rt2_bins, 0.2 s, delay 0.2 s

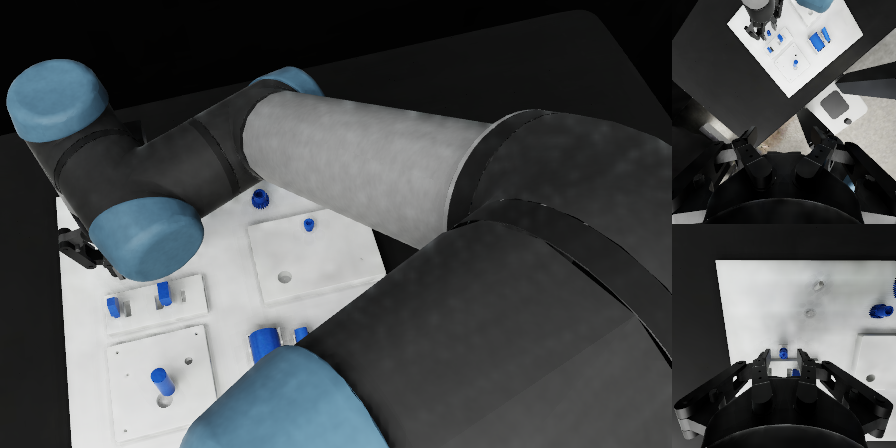R 567 111 43, 0 0 -100, -5 -100 0, 42. L 326 249 324, 1 1 -100, -69 -73 -2, 85. Camera 149 6 757, 48 -16 -86, -30 -95 1

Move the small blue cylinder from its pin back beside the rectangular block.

0 128 128 128 128 128 128 249 128 128 128 128 128 128 0
